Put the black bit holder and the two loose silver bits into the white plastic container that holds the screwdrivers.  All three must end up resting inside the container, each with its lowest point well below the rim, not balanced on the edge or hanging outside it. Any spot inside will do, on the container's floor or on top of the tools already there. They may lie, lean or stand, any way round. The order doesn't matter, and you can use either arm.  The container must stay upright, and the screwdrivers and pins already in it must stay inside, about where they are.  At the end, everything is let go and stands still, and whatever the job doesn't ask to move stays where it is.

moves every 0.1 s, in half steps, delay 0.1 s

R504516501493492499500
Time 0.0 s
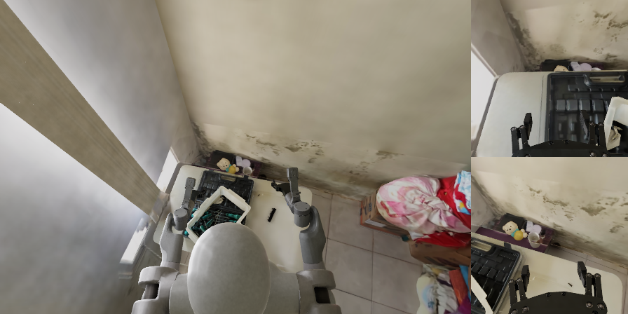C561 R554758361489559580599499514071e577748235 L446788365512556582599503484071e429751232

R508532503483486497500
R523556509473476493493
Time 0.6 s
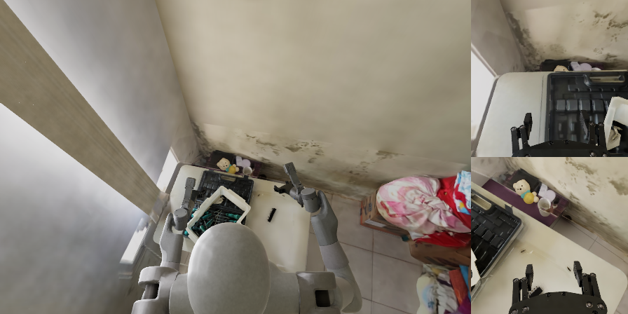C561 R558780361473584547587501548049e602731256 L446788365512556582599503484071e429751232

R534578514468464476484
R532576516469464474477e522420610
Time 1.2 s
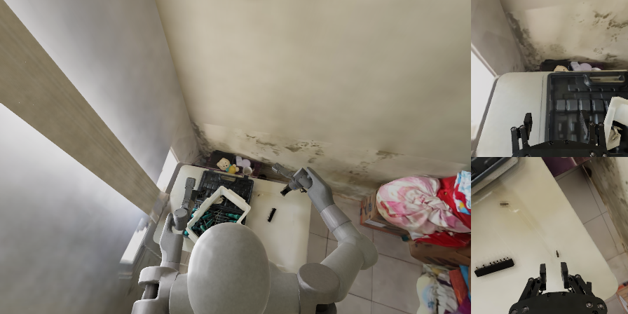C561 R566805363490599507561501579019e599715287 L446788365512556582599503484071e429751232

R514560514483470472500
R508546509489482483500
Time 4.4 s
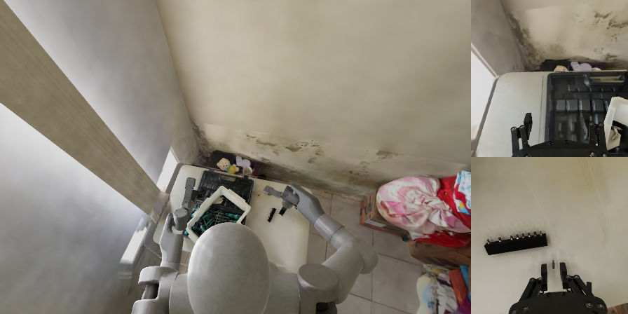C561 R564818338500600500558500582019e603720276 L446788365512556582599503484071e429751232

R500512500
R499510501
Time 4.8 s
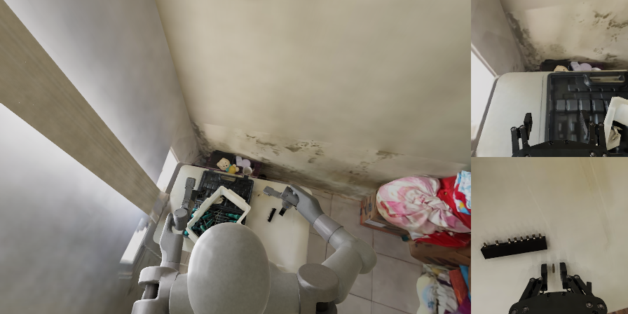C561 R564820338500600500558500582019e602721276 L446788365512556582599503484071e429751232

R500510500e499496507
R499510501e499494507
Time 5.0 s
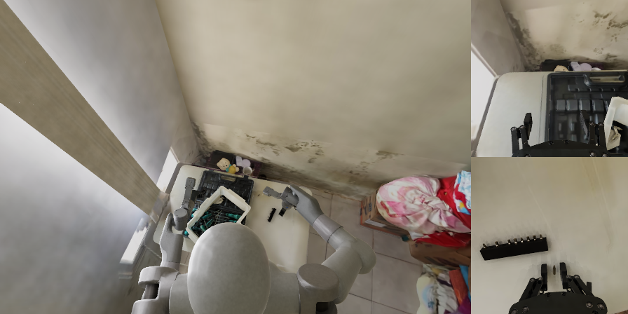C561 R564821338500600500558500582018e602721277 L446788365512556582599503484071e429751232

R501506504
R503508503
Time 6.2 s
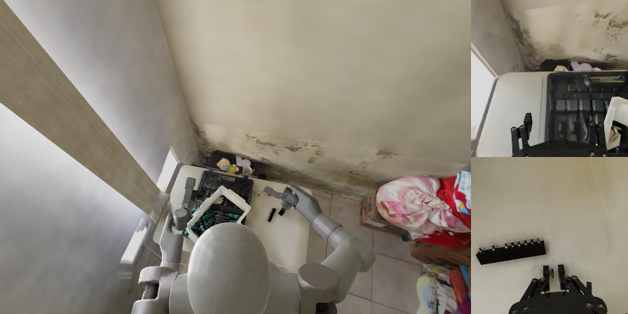C561 R564822339500600501558499581011e602721277 L446788365512556582599503484071e429751232

R497508494499500501489
R496508493499500501491
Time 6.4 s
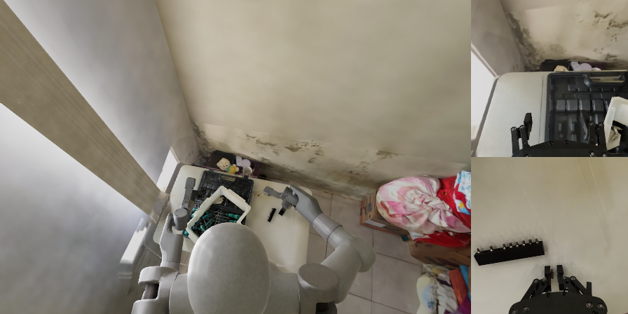C561 R564822339500600501558499581004e602721277 L446788365512556582599503484071e429751232

R497506494
R497506494
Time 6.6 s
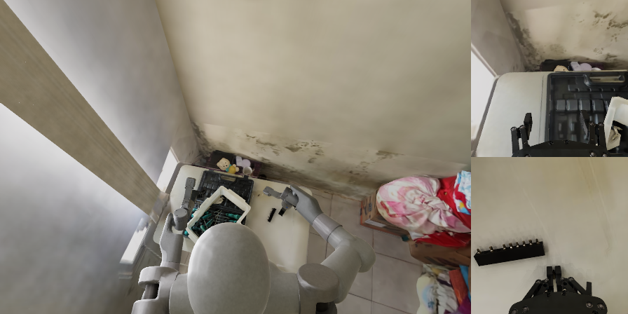C561 R564822339500600501558499581003e602721277 L446788365512556582599503484071e429751232

R497490494
R497474494
R499436499
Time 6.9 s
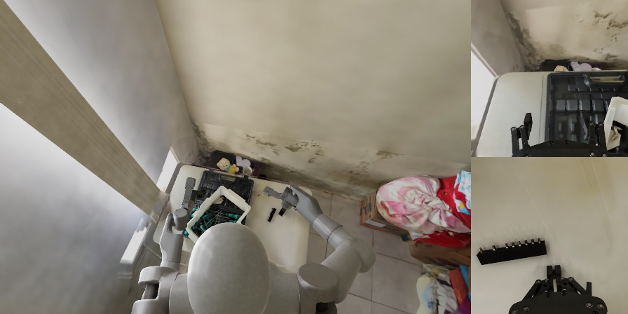C561 R564820338500600500558500581003e603720277 L446788365512556582599503484071e429751232

R500406503
R500436508
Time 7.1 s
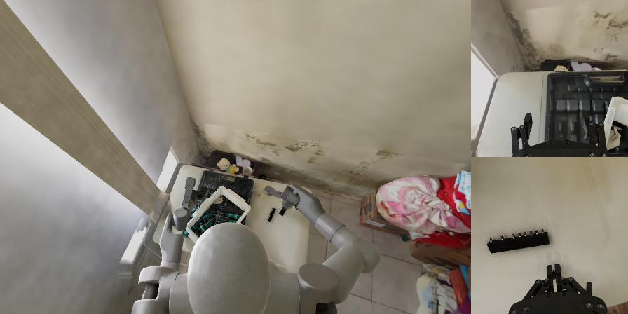C561 R564810338500600500558500581003e606716277 L446788365512556582599503484071e429751232

R499478507e507482507
Re501490507
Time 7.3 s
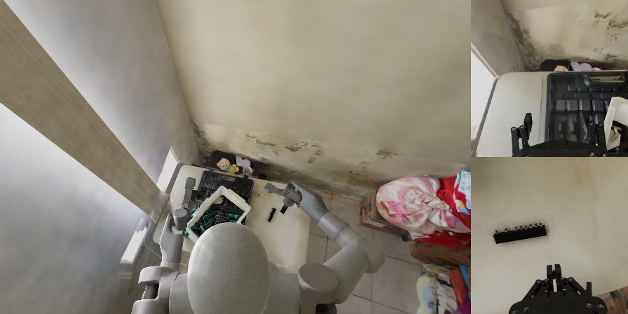C561 R564809338499600500558501581003e607715277 L446788365512556582599503484071e429751232

R503496503
R500496503
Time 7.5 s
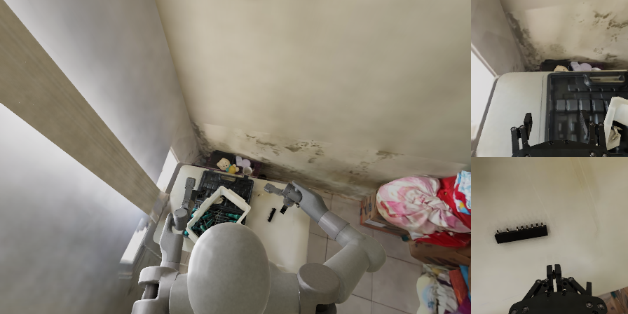C561 R564809338500600500558500581003e607714277 L446788365512556582599503484071e429751232

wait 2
R489478503500502500497
R476460504501504501497
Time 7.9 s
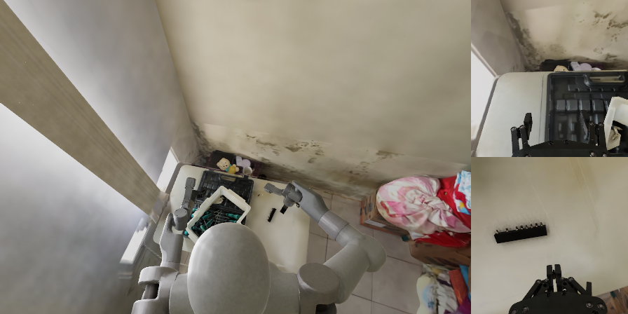C561 R562807338499600499559501581003e607713278 L446788365512556582599503484071e429751232

R439444513506516506497
R419436518508526506497
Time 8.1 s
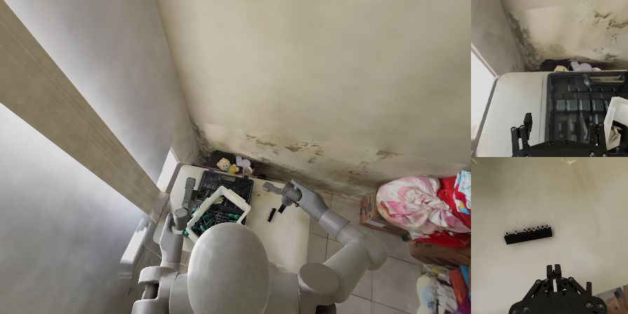C561 R558804338497600500562502579003e607709281 L446788365512556582599503484071e429751232

R395432522510534504497e479442564
R373428522511540506497e463478557
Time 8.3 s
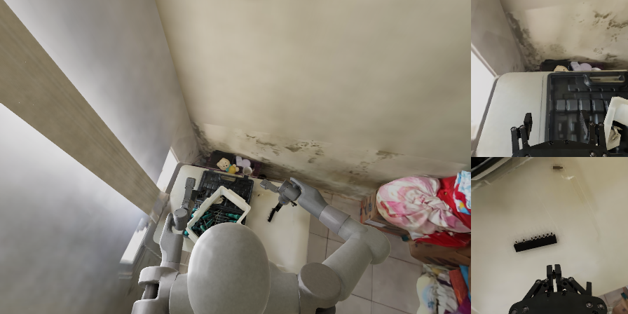C561 R550799341494600504569501572003e606705285 L446788365512556582599503484071e429751232

R353432520510544507497e449500556
R340438515510546507497e435506562
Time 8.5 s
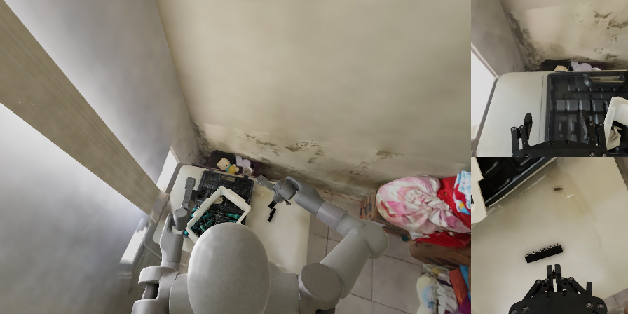C561 R542796343493599508574500567003e604705288 L446788365512556582599503484071e429751232

R332448512510546507497e419512569
R333460508510546504497e408516569
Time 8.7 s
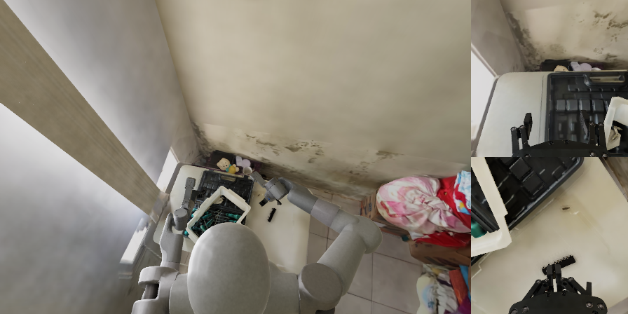C561 R529791345491599513583501555003e597706294 L446788365512556582599503484071e429751232

R343480507508540503497e397526561
R364500511510528504497
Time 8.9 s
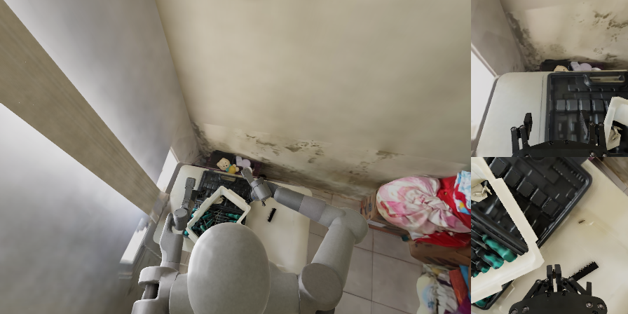C561 R509789347493598519592499539003e585709301 L446788365512556582599503484071e429751232

R385524515510530504497
R384540508508530506497
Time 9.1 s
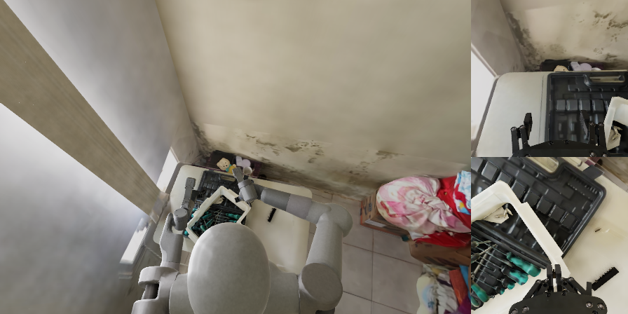C561 R500790348493597523595499531003e578712303 L446788365512556582599503484071e429751232

R401566505510530504497
R415586503510530501497
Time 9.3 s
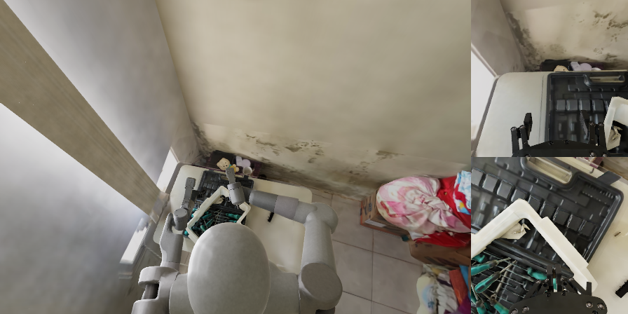C561 R490795350494596529598500519003e567717303 L446788365512556582599503484071e429751232

R445598496507526501497e417540487
R466596494507524501497e432534480
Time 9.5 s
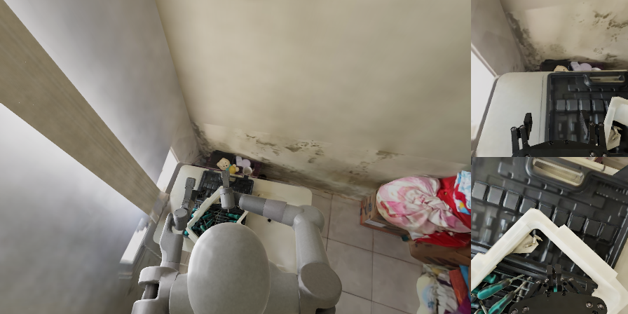C561 R483805350496595532600501509003e558721302 L446788365512556582599503484071e429751232

R492574497504516499497
R494552492500506500497
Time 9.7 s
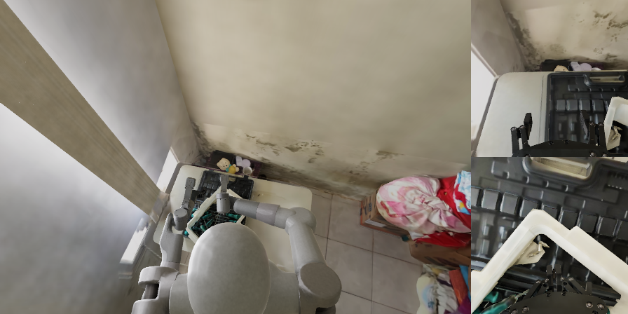C561 R482813350499594534600500503003e554724300 L446788365512556582599503484071e429751232

R499526499
R500510497
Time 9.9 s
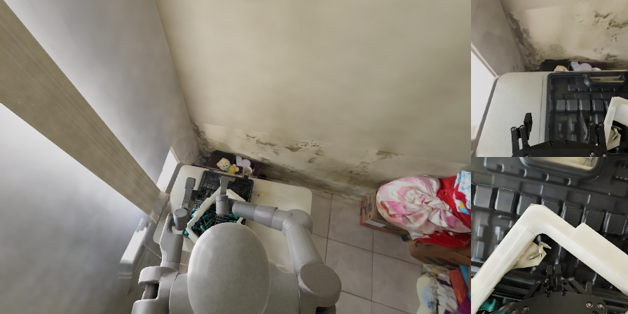C561 R482816350499594534600500502003e552725299 L446788365512556582599503484071e429751232

hold
hold
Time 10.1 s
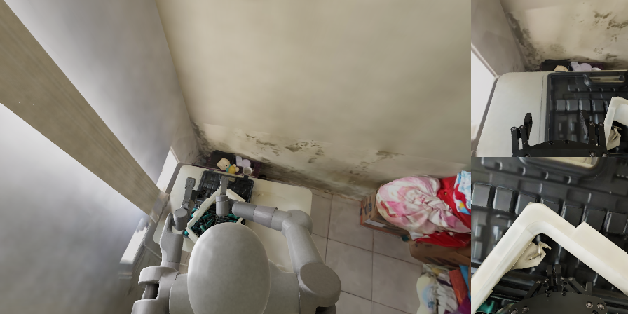C561 R482816350499594534600500502003e552725299 L446788365512556582599503484071e429751232

R499502499500500500515
R499502499500500500515
R499502499500500500512
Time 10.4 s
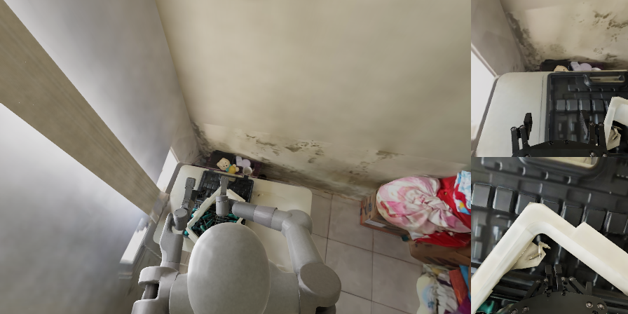C561 R482816350499594534600500502014e552725299 L446788365512556582599503484071e429751232

hold
hold
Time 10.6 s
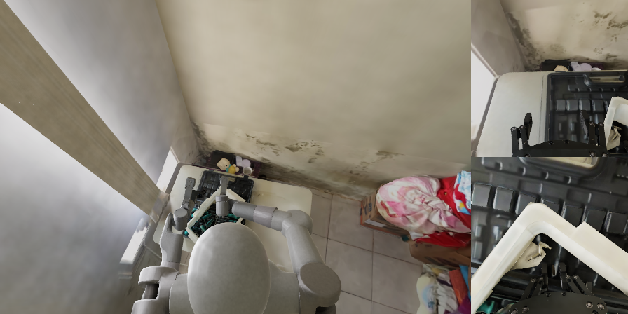C561 R481816350499594534600500502017e552725299 L446788365512556582599503484071e429751232

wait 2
R500478500500502500500
R503456500499504499500
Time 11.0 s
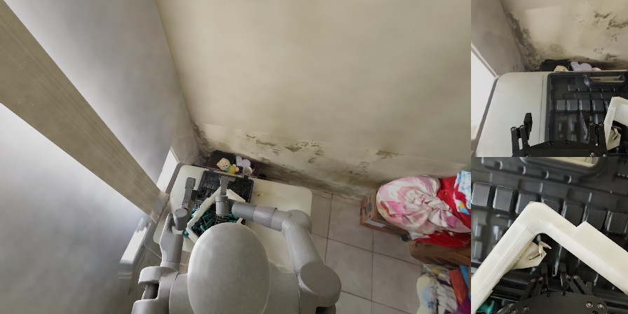C561 R482816349500594534600500501017e552725300 L446788365512556582599503484071e429751232

R514422509496516501500
R525400514493528501500
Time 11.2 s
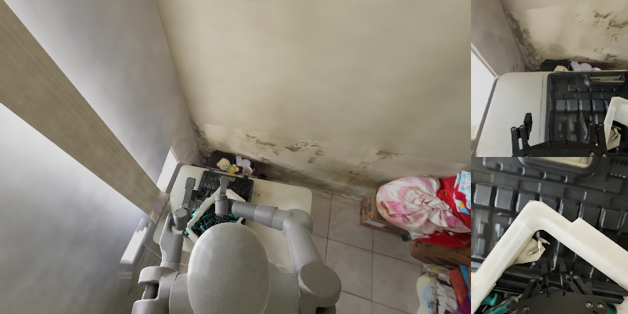C561 R484806349503595531600499493017e554723301 L446788365512556582599503484071e429751232

R552408527494534503500
R573426534493534504500
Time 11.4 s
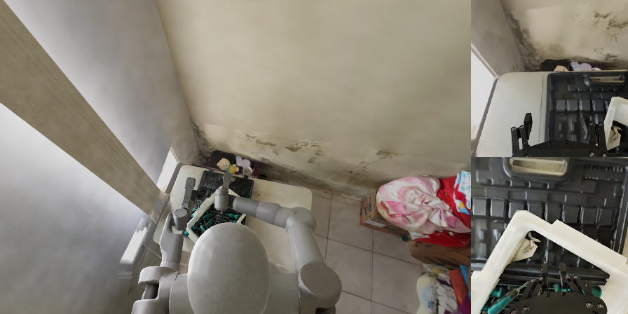C561 R489798351505596527598500481017e559720303 L446788365512556582599503484071e429751232

R599466537492534503500e565460517
R607488545496534501500
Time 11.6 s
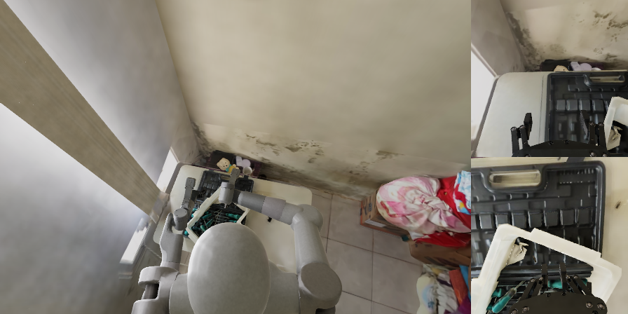C561 R497795354507597524596500472017e564718304 L446788365512556582599503484071e429751232

R607518537493536501500
R605534534492536503500
